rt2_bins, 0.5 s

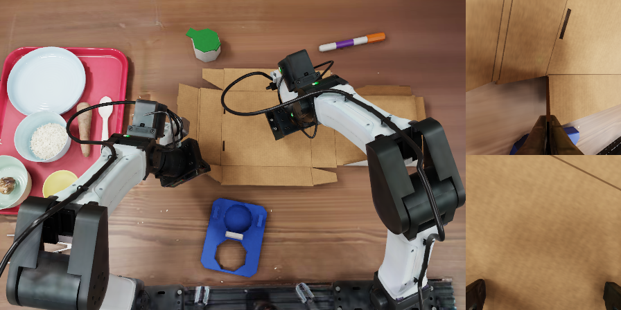R 393 -92 17, 21 9 -97, 37 -93 -1, 80. L 274 105 56, 7 -60 -80, 24 -76 60, 2. Camera 45 44 905, 29 0 -96, -2 -100 -1

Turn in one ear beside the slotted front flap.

0 128 128 128 129 127 128 39 142 120 135 166 179 107 255
